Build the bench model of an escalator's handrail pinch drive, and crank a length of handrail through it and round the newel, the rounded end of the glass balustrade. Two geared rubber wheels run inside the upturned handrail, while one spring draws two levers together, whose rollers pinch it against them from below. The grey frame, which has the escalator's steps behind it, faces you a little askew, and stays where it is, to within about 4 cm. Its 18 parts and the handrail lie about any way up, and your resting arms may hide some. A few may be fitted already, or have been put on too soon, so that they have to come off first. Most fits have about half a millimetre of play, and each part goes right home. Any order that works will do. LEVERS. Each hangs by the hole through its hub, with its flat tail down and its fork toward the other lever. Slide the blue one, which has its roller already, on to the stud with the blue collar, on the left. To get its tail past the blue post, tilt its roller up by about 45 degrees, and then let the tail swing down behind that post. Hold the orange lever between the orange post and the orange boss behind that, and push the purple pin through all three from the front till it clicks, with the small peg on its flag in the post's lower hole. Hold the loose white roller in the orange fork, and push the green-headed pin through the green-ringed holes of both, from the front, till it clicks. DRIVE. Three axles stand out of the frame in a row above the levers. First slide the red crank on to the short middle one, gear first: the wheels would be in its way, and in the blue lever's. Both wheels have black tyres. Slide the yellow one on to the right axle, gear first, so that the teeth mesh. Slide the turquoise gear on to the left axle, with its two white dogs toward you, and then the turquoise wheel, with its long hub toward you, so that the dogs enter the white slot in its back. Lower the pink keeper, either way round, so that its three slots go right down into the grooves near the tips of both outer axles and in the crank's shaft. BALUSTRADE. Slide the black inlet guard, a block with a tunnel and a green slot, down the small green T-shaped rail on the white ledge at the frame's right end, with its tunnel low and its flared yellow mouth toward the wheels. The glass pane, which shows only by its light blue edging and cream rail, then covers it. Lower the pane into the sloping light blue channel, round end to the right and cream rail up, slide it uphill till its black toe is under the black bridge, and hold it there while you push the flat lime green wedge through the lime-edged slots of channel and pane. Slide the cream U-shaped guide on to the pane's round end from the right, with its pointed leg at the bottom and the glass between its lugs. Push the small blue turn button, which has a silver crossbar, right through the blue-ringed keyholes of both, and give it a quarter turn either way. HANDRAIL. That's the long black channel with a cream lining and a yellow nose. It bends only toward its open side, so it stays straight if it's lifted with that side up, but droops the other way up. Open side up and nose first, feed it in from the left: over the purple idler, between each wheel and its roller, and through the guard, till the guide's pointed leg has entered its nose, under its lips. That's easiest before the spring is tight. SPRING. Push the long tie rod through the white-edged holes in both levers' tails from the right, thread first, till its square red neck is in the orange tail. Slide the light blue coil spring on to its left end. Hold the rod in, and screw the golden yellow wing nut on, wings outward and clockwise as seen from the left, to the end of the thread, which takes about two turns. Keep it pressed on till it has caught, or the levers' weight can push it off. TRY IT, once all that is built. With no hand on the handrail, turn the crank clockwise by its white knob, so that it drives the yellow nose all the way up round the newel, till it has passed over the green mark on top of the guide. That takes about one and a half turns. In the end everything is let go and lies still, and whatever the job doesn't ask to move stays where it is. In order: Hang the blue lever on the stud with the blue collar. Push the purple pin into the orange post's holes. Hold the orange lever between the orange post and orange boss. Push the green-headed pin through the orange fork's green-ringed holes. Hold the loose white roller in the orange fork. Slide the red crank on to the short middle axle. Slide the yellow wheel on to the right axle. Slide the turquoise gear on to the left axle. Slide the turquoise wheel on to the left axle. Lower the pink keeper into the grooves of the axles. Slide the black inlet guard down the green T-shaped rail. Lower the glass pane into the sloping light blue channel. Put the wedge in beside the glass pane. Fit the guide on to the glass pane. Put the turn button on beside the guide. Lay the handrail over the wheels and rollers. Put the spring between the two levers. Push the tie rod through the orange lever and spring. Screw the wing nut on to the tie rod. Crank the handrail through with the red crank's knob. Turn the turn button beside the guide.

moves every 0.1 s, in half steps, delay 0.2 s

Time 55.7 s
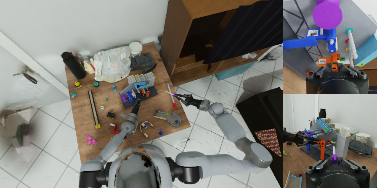C569 R557774351416528547546489588014e635708239 L497789361535510593514401506016e412781219

L499500506
L500500502
hold
hold
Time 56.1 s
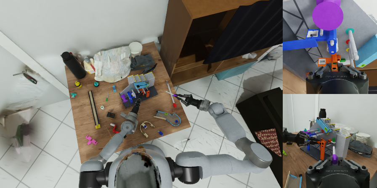C569 R557774351416528547546489588014e635708239 L497789362535510593514401506016e412781220

hold
L498502502
L498504502498498504490
L502504504
L510498503
L512500503
L510504503e494498515
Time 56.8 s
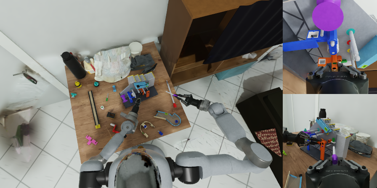C569 R557774351416528547546489588014e635708239 L497790363534512593515401507016e412781221

L510502503e494498517
L512504503
L508504499
L507502495
